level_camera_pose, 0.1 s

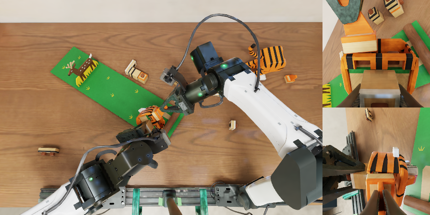R 10 573 196, -80 55 -24, 21 63 75, 5. L -46 605 140, 29 59 75, 47 59 -65, 31. Camera 784, 0 95 33, 100 0 0
R502643299420555476521563575005 L488651285529559575547559435031

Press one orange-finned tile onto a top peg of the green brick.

R502647299424557470523567570000 L489651285530559575547559435000
